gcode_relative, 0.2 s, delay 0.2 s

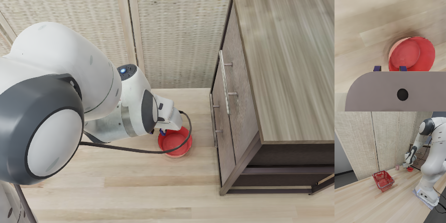R 394 -198 78, -6 -23 -97, -26 -94 24, 34. Camera 1 -250 868, 51 2 -86, 1 -100 -2

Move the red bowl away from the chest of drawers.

G91 G1 X-1.2 Y-2.5 Z-10.4 A0.0 B0.0 C0.0 S34.0
